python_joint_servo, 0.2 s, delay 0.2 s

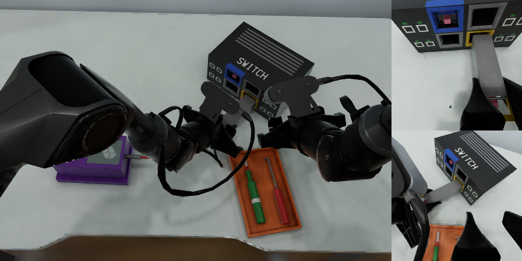R joints 29 116 -29 23 -38 -12, 340 -175 128, 69 9 -71, 24 -97 11, 47. L joints -45 151 -75 -9 -32 8, 382 -73 34, 56 -50 -66, -68 -74 -2, 30. Camera 1 0 707, 48 -1 -88, 0 -100 1
right.servo_j([0.504, 2.028, -0.513, 0.398, -0.659, -0.214])
right.gripper.move(0.047)
left.servo_j([-0.792, 2.628, -1.313, -0.160, -0.561, 0.147])
left.gripper.move(0.030)

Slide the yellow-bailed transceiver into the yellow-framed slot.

right.gripper.move(0.048)
left.servo_j([-0.781, 2.639, -1.372, -0.167, -0.534, 0.162])
left.gripper.move(0.000)
